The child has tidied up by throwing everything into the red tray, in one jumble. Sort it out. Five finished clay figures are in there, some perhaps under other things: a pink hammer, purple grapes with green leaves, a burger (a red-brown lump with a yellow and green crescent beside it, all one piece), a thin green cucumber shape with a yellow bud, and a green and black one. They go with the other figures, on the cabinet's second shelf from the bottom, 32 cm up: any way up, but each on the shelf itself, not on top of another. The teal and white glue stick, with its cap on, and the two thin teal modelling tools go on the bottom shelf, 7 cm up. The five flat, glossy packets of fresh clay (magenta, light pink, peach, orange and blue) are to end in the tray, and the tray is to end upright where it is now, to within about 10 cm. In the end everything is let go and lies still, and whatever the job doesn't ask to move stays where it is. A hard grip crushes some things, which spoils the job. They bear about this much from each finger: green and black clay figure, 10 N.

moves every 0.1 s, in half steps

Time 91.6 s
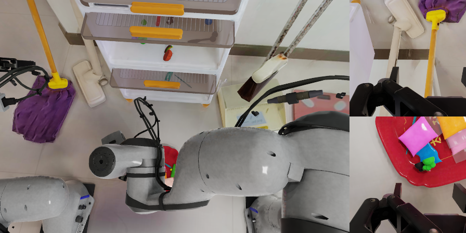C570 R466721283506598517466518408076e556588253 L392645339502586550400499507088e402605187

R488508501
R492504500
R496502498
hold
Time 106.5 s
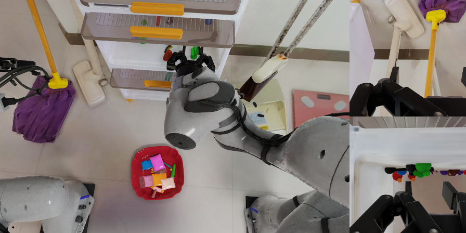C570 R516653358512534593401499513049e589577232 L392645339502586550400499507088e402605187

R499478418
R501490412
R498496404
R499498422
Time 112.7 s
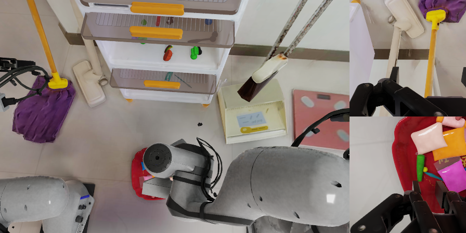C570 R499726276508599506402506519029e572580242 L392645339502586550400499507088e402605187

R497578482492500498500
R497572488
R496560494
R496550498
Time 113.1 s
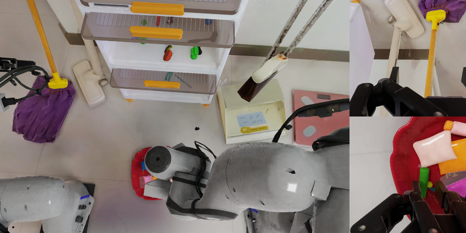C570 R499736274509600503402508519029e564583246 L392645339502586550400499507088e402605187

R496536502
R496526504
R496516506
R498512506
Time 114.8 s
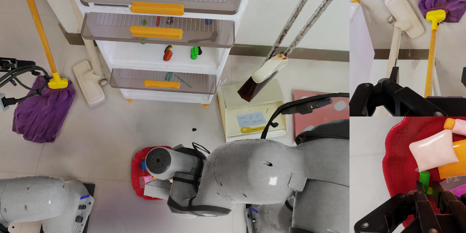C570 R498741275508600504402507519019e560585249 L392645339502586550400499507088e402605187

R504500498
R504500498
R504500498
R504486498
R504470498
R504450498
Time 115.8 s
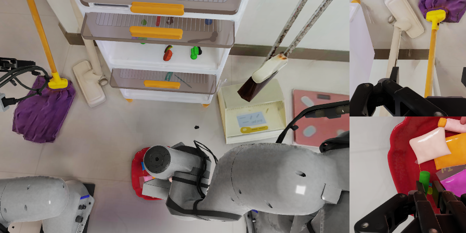C570 R498731275508600505402507521019e568581244 L392645339502586550400499507088e402605187

R504396494
R506428494496496500490
R505456492496494498490
R505476490494494498490
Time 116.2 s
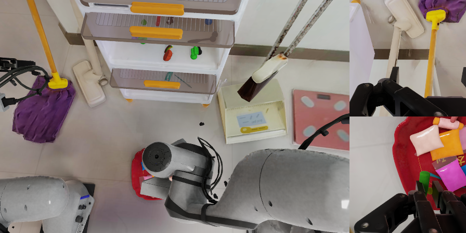C570 R499721276507600506402506521019e576579240 L392645339502586550400499507088e402605187

R503486490494496498490
R502488492494496498490
R500486492496496498490
R500486496
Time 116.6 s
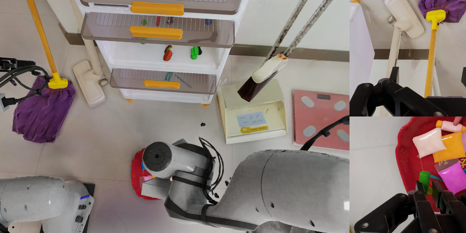C570 R499721275508600504402507520019e577578240 L392645339502586550400499507088e402605187

R498488498
R496490502
R496496502
R496500502
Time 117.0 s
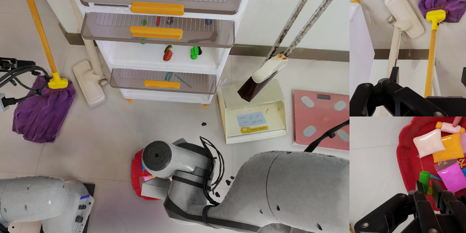C570 R499719275508600504402507519019e578578239 L392645339502586550400499507088e402605187

hold
hold
R498504500
hold
hold
R498504500
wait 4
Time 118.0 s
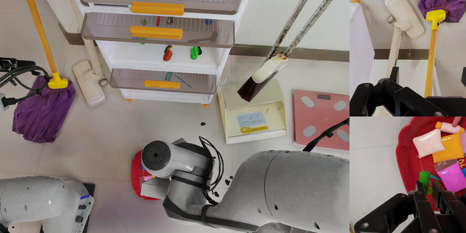C570 R499720275508600504402507519019e578578239 L392645339502586550400499507088e402605187

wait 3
R498480504504500500490
R497460508508500500490
R493420520518502497490
R494386528526502496490
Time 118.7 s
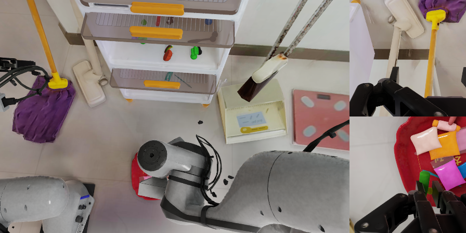C570 R497715276510599507402508519019e579578238 L392645339502586550400499507088e402605187

R487360547536502494490
R482348563544504493490
R475354584552504493490
R468366598556504493490
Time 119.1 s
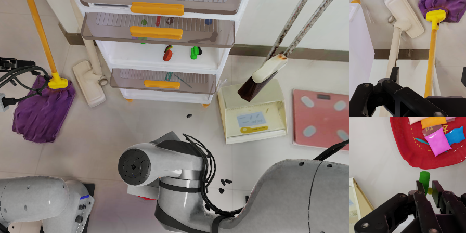C570 R494694285513595527402507520019e586577234 L392645339502586550400499507088e402605187

R463380607558504492490
R457388609558506492490
R451392611556506491490
R445396612556504491490
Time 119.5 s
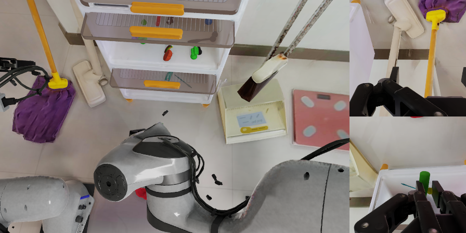C570 R489676300517583553403505523019e584577234 L392645339502586550400499507088e402605187

R441398614556504491490
R441400616556504493490
R446404624554504493490
R450410629552502493490
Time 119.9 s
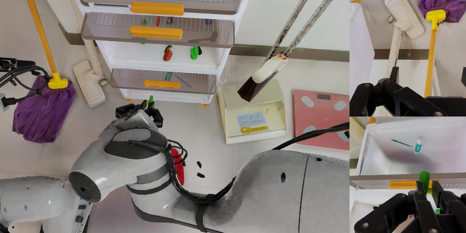C570 R482660318521564574403503526019e577578238 L392645339502586550400499507088e402605187

R463432622542502495490
R475454614532502496490
R482468605524500497490
R489480579518500499490
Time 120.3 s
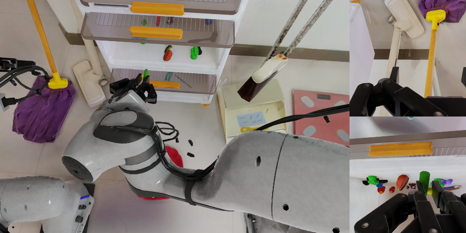C570 R479652334524551582404501527019e571580242 L392645339502586550400499507088e402605187

R497490578512500499490
R503500580508498500490
R506506592506496502490
R503508578504496502490
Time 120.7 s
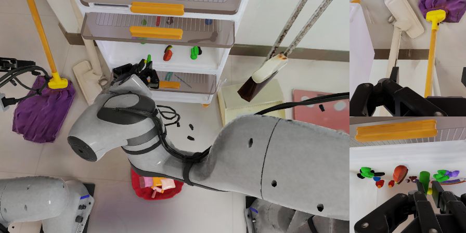C570 R482651345526548584404501529019e569581245 L392645339502586550400499507088e402605187

R505512580502494502490
R503512576502494500490
R501512574502492500490
R498510558500492498490
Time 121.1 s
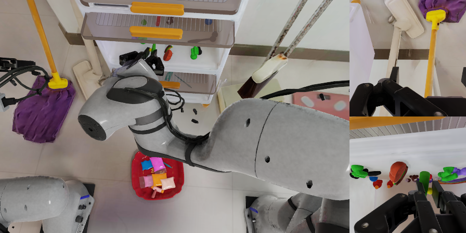C570 R485652356526547584405499530019e568582249 L392645339502586550400499507088e402605187

R495514550500492498490
R493514543500492498490
R492514539500492498490
R492512535500492498490
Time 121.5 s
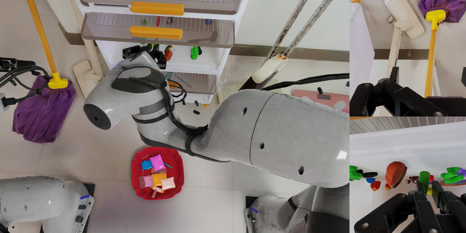C570 R486654361526548584405499530019e567583251 L392645339502586550400499507088e402605187

R492512531500492498490
R492512529500490498490
R492512527500490498490
R492512525500492498490
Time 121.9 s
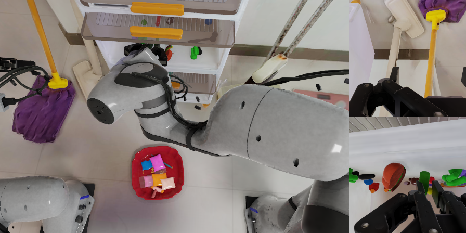C570 R486655364526548584405499530019e567583252 L392645339502586550400499507088e402605187

R493512524500492498490
R491510519502492498490
R489508515502492498490
R487506511502492498490
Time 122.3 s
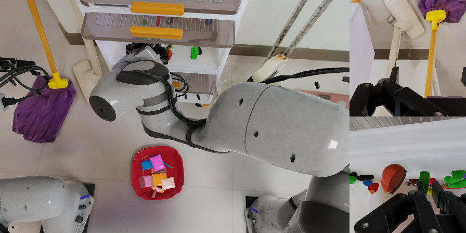C570 R487656366526547584405500530019e566583253 L392645339502586550400499507088e402605187

R487504509500492498514
R486502507500492498511
R488502507500492498511
R490502507500492498505
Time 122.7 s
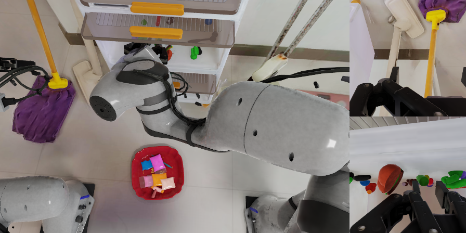C570 R486656367525547585404499528030e566584253 L392645339502586550400499507088e402605187

R494502504
hold
hold
hold
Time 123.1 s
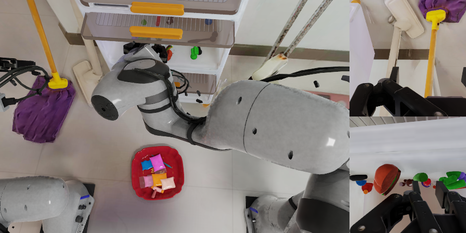C570 R485656368523547585403500526030e566584254 L392645339502586550400499507088e402605187

hold
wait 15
R499482488504502500500
R497464478508502500500
R491454452508502498500
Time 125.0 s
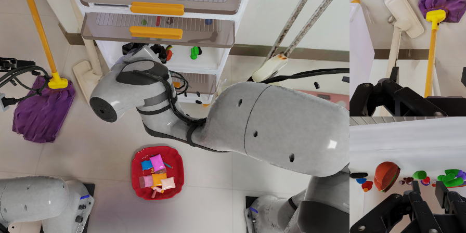C570 R485655366523546586403500526030e566583253 L392645339502586550400499507088e402605187

R486450431508502498500
R488464439506502500500
R488480429
R489494423498502502500
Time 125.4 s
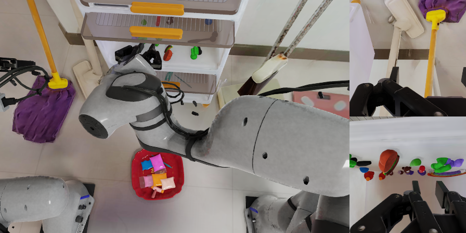C570 R482649357523543587403501525030e568582249 L392645339502586550400499507088e402605187

R486502411496504502500
R489504427496504502500
R489506423496506504500
R491512418494506504500
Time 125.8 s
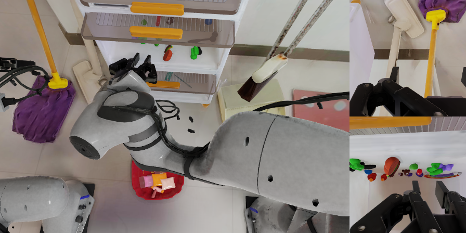C570 R479649346522544587403501524030e569581245 L392645339502586550400499507088e402605187

R490514408492506504500
R493512422494506504500
R495518422492506504531
R499528420490506505531
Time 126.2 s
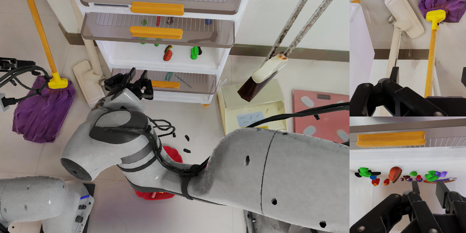C570 R476651335522547586403501525036e569581243 L392645339502586550400499507088e402605187

R499536412486506505529
R500530428490506505520
R504534428488506505511
R505542426486506505500
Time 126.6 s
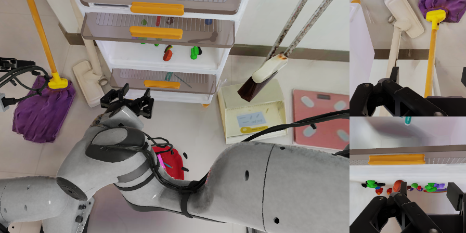C570 R475656324522552583403502525061e570580241 L392645339502586550400499507088e402605187

R507552417484506505500
R508540431488506505500
R510544431486506505500
R512550431486506505500
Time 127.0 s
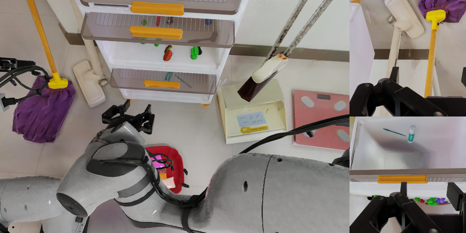C570 R476663314522557579403503525061e570580240 L392645339502586550400499507088e402605187

R513558425482506505500
R508548437486504505500
R506550436484504507500
R506554432482504507500
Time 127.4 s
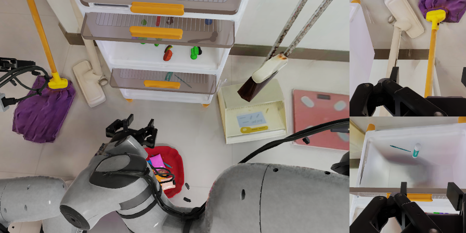C570 R478670305523562575404504526061e570580238 L392645339502586550400499507088e402605187

R505562424481504509500
R504550438484504507500
R504552436485504509500
R504556432483504509500
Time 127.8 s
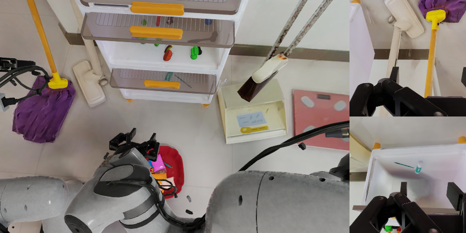C570 R479678296523568570404505527061e570580238 L392645339502586550400499507088e402605187

R503564424481504509500
R502550438484504507500
R502550436484504507500
R502554432482506507500
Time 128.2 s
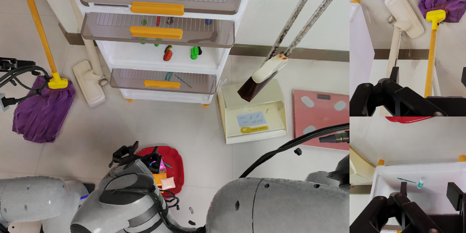C570 R480686287522573565404506527061e570580237 L392645339502586550400499507088e402605187

R501564422480506507500
R500552436484506507500
R498556434484506507500
R498562430482506507500
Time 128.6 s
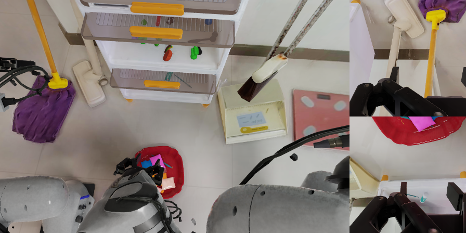C570 R481693279521578559404506527061e570580236 L392645339502586550400499507088e402605187

R497570420480506507500
R496558434482506505500
R496560432482506505500
R496562430482506505500
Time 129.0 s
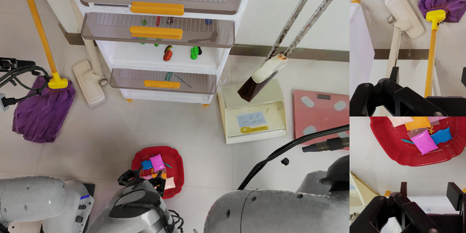C570 R482701270521582553404507527061e568580236 L392645339502586550400499507088e402605187

R495570424480506505500
R494558434484506505500
R494558442486506505500
R491554452488506505500
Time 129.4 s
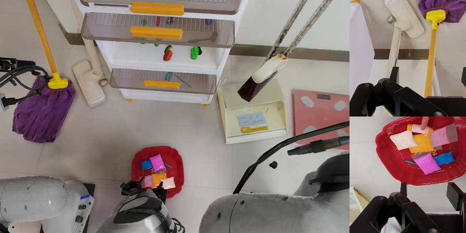C570 R483709262520585548404507526061e566581236 L392645339502586550400499507088e402605187

R491554456490506505500
R492550460490506505500
R490542463492506504500
R490532471494506504500
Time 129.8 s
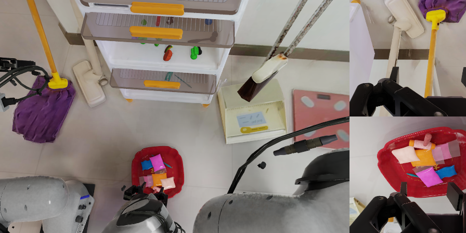C570 R484715258520587546404508527061e563582237 L392645339502586550400499507088e402605187

R488526475494506502500
R487524479496506502500
R487524481496506504500
R485526481496504504500
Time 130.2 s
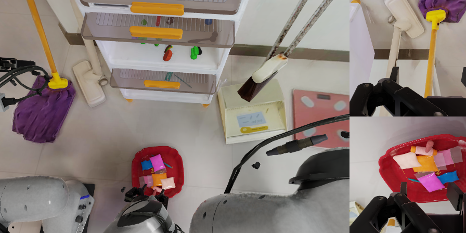C570 R484718256520587545404508527061e561583237 L392645339502586550400499507088e402605187

R485526481496504504500
R485524483
R485518487
R483512489
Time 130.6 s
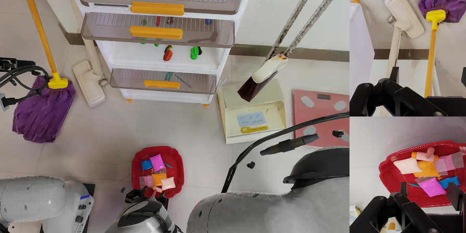C570 R484720255520588544404509528061e560584238 L392645339502586550400499507088e402605187

R483508491
R483506491
R486506493
R488504495
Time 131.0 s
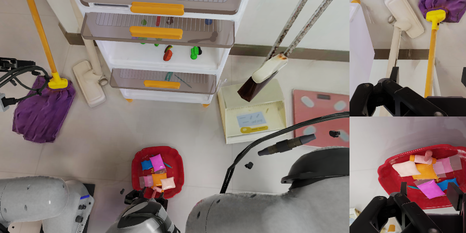C570 R483721254519588543404507528061e559584238 L392645339502586550400499507088e402605187

R490502499
R494502500
R496500504
hold
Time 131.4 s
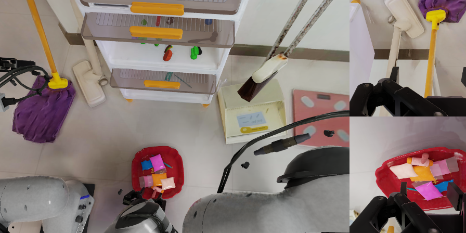C570 R482722254519588543404507529061e558584238 L392645339502586550400499507088e402605187

R502498504
R502498502
hold
hold
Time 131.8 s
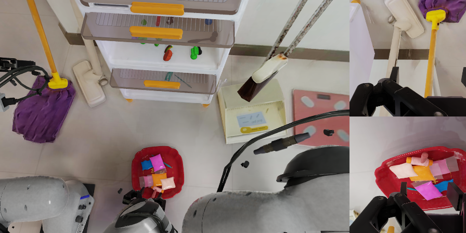C570 R482722254519588543405507529061e557585239 L392645339502586550400499507088e402605187

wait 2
R504498502
R504498502
R506516502
R508532502
R510558503500496500500
R512574503
R510566501
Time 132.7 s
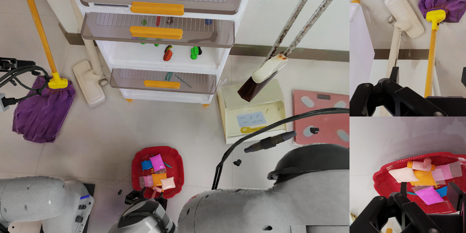C570 R483727255519588544404507527061e555586240 L392645339502586550400499507088e402605187

R510562507
R507552512
R505540512
R505536512
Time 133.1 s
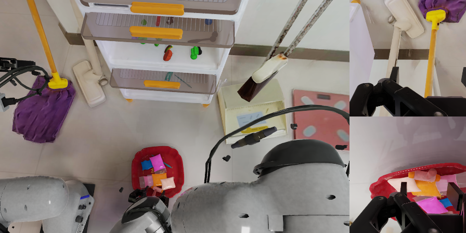C570 R484734256519588544404508527061e550589242 L392645339502586550400499507088e402605187

R505532510
R505528510
R504526508
R504526508
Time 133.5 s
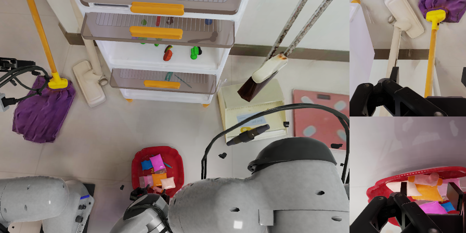C570 R484737258519588544404508527061e548590243 L392645339502586550400499507088e402605187

R504524508
R504522506
R504518506
R504516504
